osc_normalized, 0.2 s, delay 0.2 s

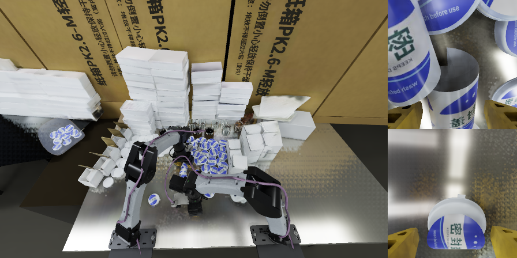R 130 36 26, -4 2 -100, 99 10 -3, 64. L 339 87 27, -21 -14 -97, -30 -93 20, 55. Camera -95 18 826, 66 1 -75, -2 -100 -3

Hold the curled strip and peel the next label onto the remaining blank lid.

[0.004, -0.064, 0.184, 0.048, 0.006, -0.020, -0.39, 0.022, 0.027, 0.189, 0.002, -0.003, 0.004, -0.17]
